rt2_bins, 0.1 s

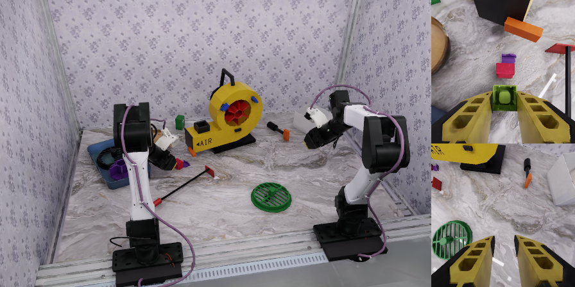R 302 -285 147, 54 28 -79, 45 -89 -1, 29. L 394 218 42, 35 -48 -81, -77 -64 5, 31. Camera -735 226 941, 80 -13 -58, -16 -99 0

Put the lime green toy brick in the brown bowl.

0 128 128 128 128 128 128 177 129 129 133 128 127 128 189
